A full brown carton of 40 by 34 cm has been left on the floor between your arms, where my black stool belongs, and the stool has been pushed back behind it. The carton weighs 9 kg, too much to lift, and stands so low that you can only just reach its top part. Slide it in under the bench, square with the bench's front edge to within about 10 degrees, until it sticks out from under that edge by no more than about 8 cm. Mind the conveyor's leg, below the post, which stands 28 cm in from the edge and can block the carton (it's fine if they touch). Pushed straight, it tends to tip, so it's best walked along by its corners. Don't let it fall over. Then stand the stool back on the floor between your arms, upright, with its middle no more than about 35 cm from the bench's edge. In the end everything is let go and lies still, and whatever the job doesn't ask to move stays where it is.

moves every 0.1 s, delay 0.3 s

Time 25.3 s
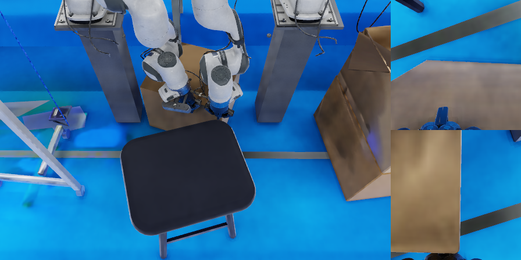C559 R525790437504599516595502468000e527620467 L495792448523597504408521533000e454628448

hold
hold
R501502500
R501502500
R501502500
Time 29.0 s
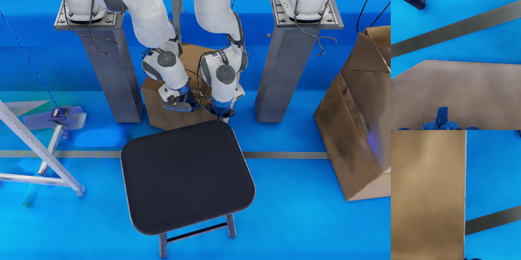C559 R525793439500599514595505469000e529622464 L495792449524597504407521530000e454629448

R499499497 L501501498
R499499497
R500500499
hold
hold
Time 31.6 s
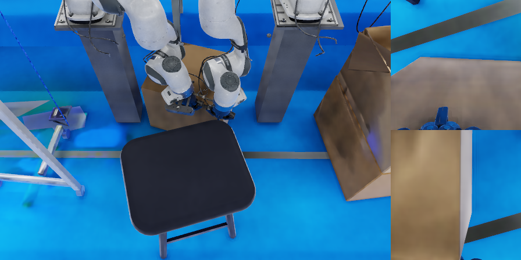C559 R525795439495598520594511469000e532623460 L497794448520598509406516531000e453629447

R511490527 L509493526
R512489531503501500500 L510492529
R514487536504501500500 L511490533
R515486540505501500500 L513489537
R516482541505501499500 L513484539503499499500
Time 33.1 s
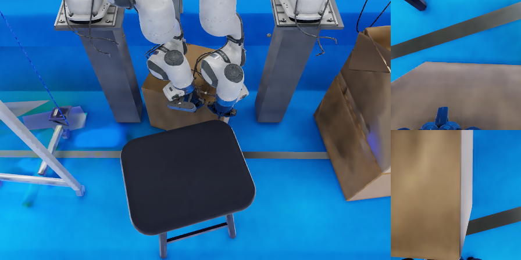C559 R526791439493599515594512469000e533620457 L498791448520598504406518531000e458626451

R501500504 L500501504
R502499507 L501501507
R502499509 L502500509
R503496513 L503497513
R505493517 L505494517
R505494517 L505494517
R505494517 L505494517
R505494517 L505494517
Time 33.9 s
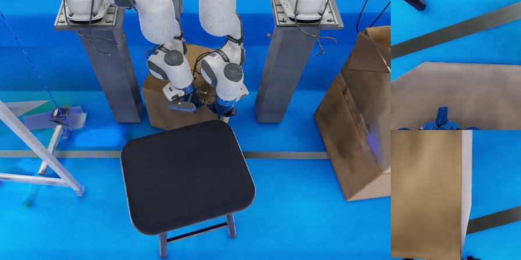C559 R526791439493599513595511469000e533620457 L498792448520598504406518531000e458627451

R505494517 L505494517
R505494517 L505494517
R505494517 L505494517
R505495517 L505494517
R505495517503501500500 L505494517
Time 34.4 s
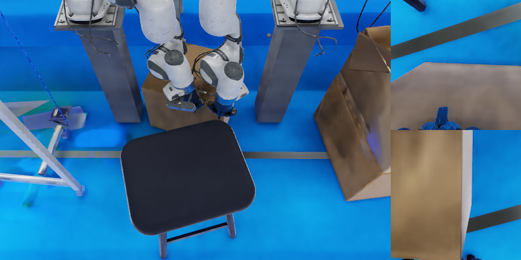C559 R526791439493599512595511469000e533620456 L498792448519598503406517531000e459627451

R505495517503501500500 L505494517
R505495517 L505494517
R505495517 L505494517
R505495517 L505494517
R505495517 L505494517
R507492525504500499500 L507492525503500499500
R510488533505500499500 L509490533505499498500
R513484543506500499500 L513485544507499498500
R516480553508501498500 L516481554508499497500
R525478565510502498500 L523478563510498497500
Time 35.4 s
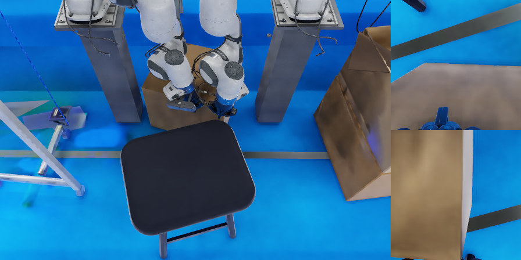C559 R525791439492599512595511470000e534620456 L498792448519598503406517531000e459627452

R532478575512502497500 L530476572511498496500
R500500500500500500500 L500500500500500500500
R500500500 L500500500
R496503495 L496502496
R496503495 L496502496
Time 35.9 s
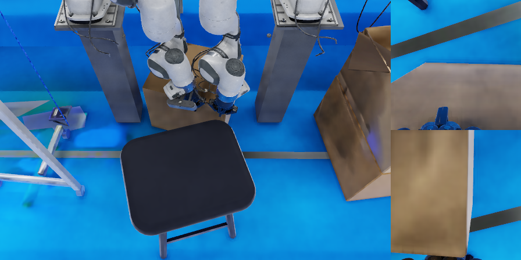C559 R527789441492599512595511471000e533618455 L499791449520598503407518530000e460626452

R496502495 L496502496
R497502495 L496502496
R497502495 L496502496
R497502494 L497502496
R497502494 L498501496
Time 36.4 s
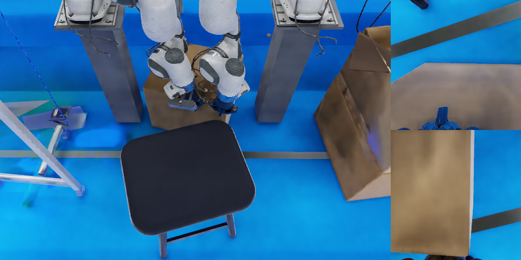C559 R526789441493599512595511471000e533618455 L499791449520598503407518530000e460626452

R497502495 L500500496
R499501495 L501500497
R500501497 L501500498
R501501497
R501500498
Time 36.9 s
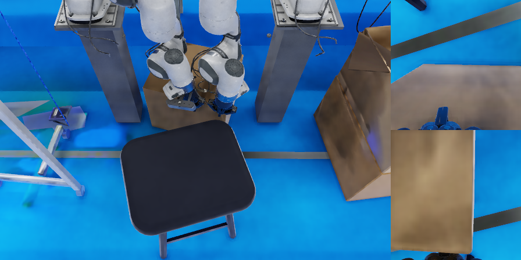C559 R526789441492599512595511471000e533618455 L498791449520598503407518531000e459626451

R502500498
R502499498
R501499499
hold
hold
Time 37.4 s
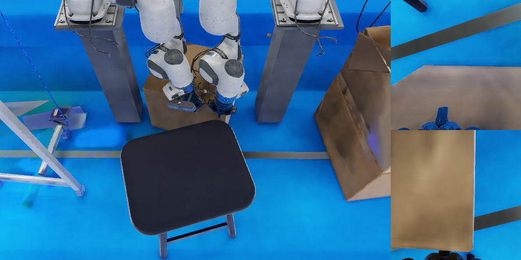C559 R525789440492599512595511471000e534619455 L498791448520598503407518531000e459626451

hold
R500503496506499503500 L512501492502500500500
R500506492511498505500 L523502484503501500500
R503509492516497508500 L535503480504501500500
R507510494518496509500 L541504479504501500500
R509506512514496507500 L537502501503501499500
R506502530510497505500 L533500522501501497500
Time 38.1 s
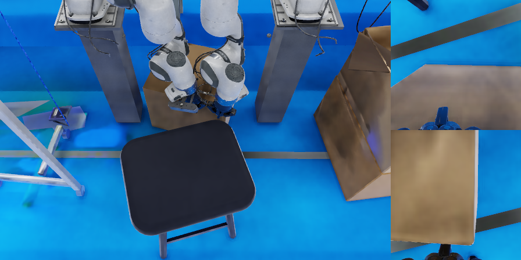C559 R525790439490598517595515472000e535619454 L501791446519598505406517531000e458627451

R498499532505499503500 L524500527500501497500
R495493539504500502500 L519496534499501497500
R495486541503500502500 L518491536499502496500
R502483554505500502500 L524487548500502496500
R508480566507501502500 L530485560501502495500
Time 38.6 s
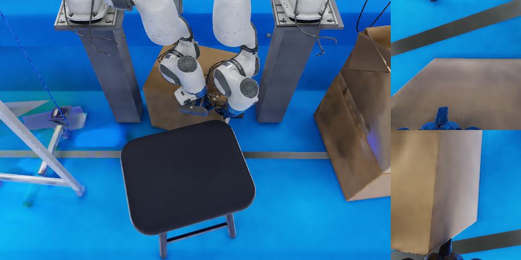C559 R532793440485595529595522478000e540621448 L510792446519598509406515531000e458628451

R500500500500500500500 L500500500500500500500
R500500500 L500500500500500500500
L496502496
L496502496
L498501497
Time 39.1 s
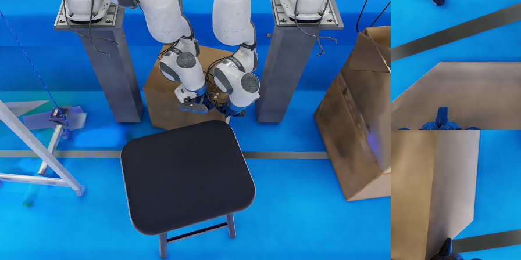C559 R533793442486596526596520479000e540620448 L511791446522598505407519532000e460628453

hold
L501500503
L502500504
L502500504
L501500503
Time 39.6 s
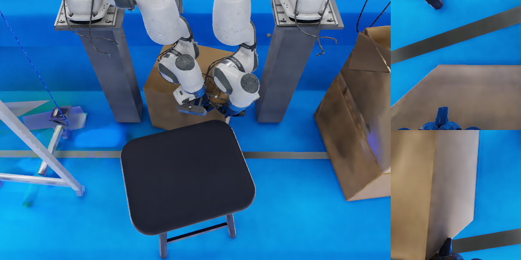C559 R533793442486596526596520478000e540620448 L509792444521598505407518532000e458628452

hold
hold
hold
hold
R491499495502500501500 L500501496
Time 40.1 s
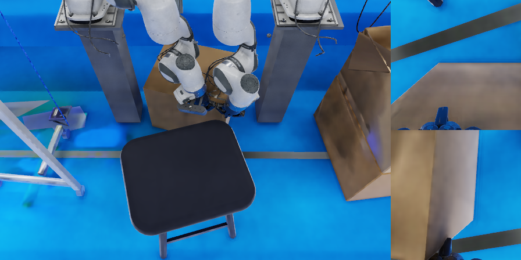C559 R533793442486596526596520478000e540620448 L510792445521598506407518532000e458628452

R483499490503500501500 L500501492501499501500
R478498491505500502500 L500502491502499501500
R474497495505500502500 L501502492503499501500
R480497502503500501500 L503502497
R484496505 L506501502
R488495514 L511499510
R490493520503501502500 L514498516
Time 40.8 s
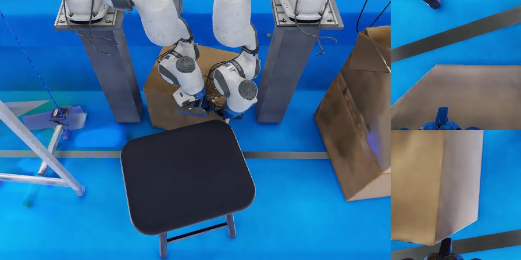C559 R531793439486594530595521479000e540621449 L508792444519598507406516531000e457628450

R492488525503500502500 L516493521
R493483529504500502500 L517488524
R495479535505500502500 L519484527500502498500
R497474542506501502500 L519479529500502498500
R498472545506501502500 L520476533501502498500
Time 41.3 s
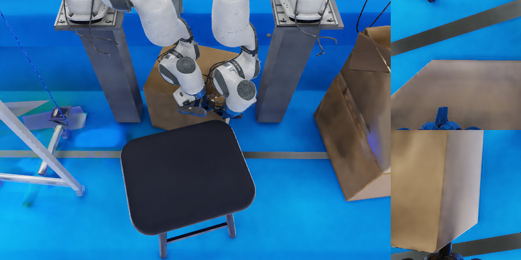C559 R531794441486594531596521479000e539622449 L508793447519598510406515531000e457628450

R499471549507501502500 L521474537
R499473551508501502500 L521475538
R499474552509502503500 L521476540503501498500
R500477552509502503500 L521478540503501498500
R500479552509502503500 L521480540503501498500
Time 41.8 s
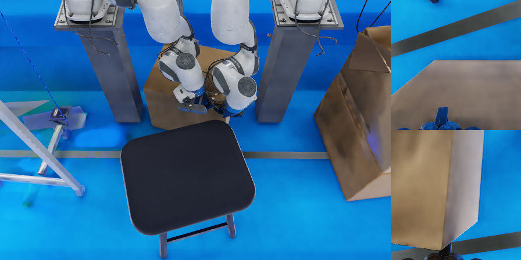C559 R531791441486595530596520480000e539619449 L509791447520598507406517531000e459627452

R501480552509501503500 L522482540504501499500
R501481552509501502500 L522482541504501499500
R502481553509501502500 L523483541504501499500
R503481553509502502500 L523483541504501499500
R503482553509502502500 L523483542504501499500
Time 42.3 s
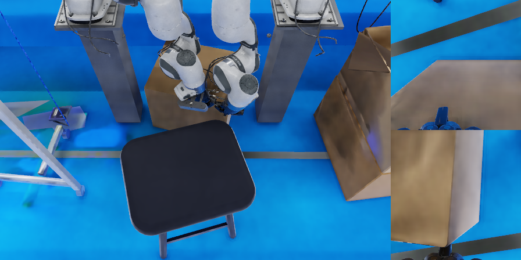C559 R532789442486594530596521479000e539617448 L510789448521598506406518531000e461625452

R504482554509502502500 L524483542504501499500
R504482554509502502500 L524483542504502499500
R504482554509502502500 L524483542504502499500
R504482554509502502500 L525483542504502499500
R504482554509501502500 L525483543505501499500
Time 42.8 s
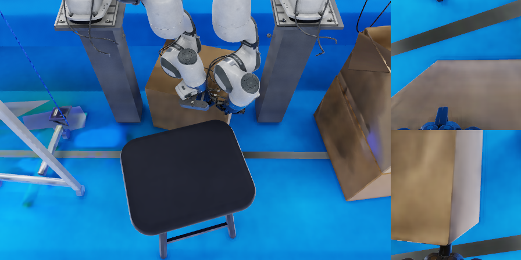C559 R533788443486594531596521480000e539615447 L511788449521598506406518530000e462624453

R505483555509501502500 L525484543505501499500
R505484555509502503500 L525485543505501499500
R506484556509502502500 L526485544505501499500
R507484556509502502500 L527485545505501499500
R508485557509502502500 L527486545505501499500
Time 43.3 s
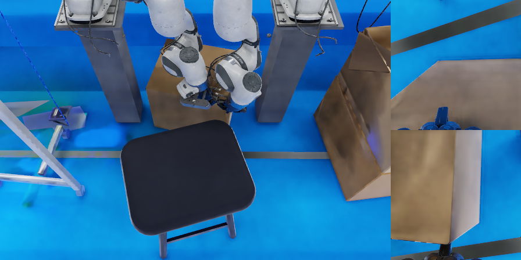C559 R535787444486594531596521480000e539614446 L513787449521598506407518531000e463623453

R509485558509502502500 L528486546505501499500
R509485558509502502500 L528487546505501499500
R509486558509502501500e495488501 L528487547505502499500
R510486559509502501500e495489502 L528487547505502499500
R510486559509502501500 L529488547505501499500
